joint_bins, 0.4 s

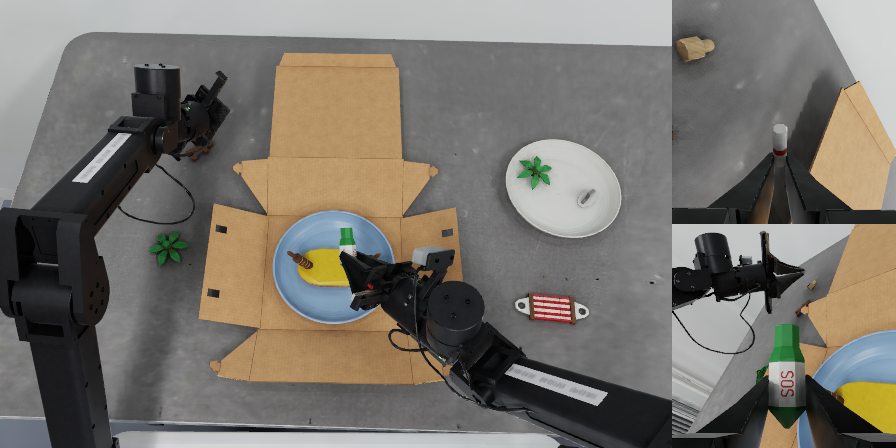R joints 43 80 25 45 -2 44, 294 -25 150, 70 69 -20, 39 -59 -70, 22. L joints -6 128 100 -13 16 -55, 594 187 88, 67 -36 -65, 37 -59 72, 7. Camera -1 -2 848, 45 0 -89, 0 -100 0

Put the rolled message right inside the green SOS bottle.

135 151 126 165 130 131 0 117 113 100 165 139 231 0
